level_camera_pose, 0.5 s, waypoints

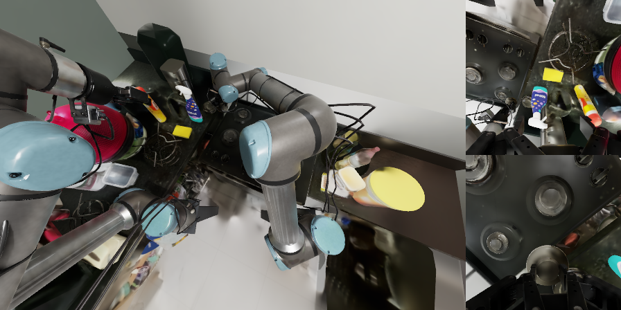R -98 665 609, -7 99 15, -90 0 -44, 39. L -336 330 327, 4 87 48, -100 1 7, 87. Camera 855, -4 93 37, 100 4 0
R475666402493599515410500456039 L416582332504587548400501507087

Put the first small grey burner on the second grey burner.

R451673415493599515410500456000 L416582332504587548400501507088
